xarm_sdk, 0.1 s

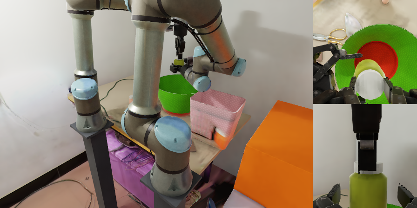R 517 85 339, 58 82 0, 82 -58 0, 87. L 522 94 387, 0 0 -100, 66 75 0, 46. Camera -395 -537 670, 66 58 -48, 66 -75 0
right.set_servo_cartesian([516.8, 84.5, 339.0, 41.4, -89.7, -166.5])
right.set_gripper_position(846)
left.set_servo_cartesian([522.2, 94.3, 386.6, 180.0, 0.0, 138.7])
left.set_gripper_position(443)

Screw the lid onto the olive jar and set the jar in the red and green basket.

right.set_servo_cartesian([488.6, 46.8, 370.1, 40.3, -89.7, -166.5])
right.set_gripper_position(850)
left.set_servo_cartesian([521.9, 94.4, 386.5, 180.0, 0.0, 138.7])
left.set_gripper_position(46)
